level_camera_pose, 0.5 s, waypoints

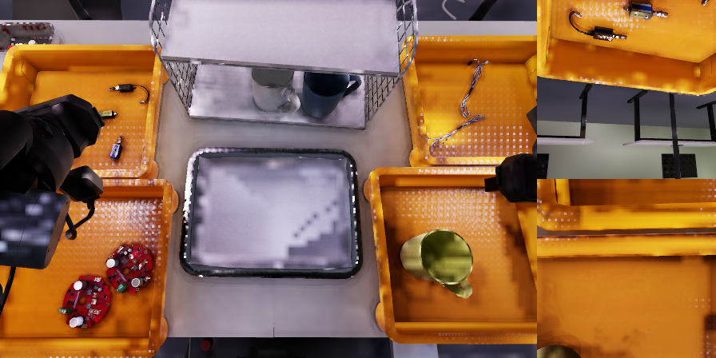R 378 446 121, -2 99 13, 100 2 -3, 45. L -300 387 215, -26 64 72, -94 0 -34, 36. Camera 602, 0 96 28, 100 0 0
R595612280498599513600502497045 L425597304474564572406500466036

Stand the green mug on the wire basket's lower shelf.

R590618266471595490590524465045 L424596303473564572406499466037
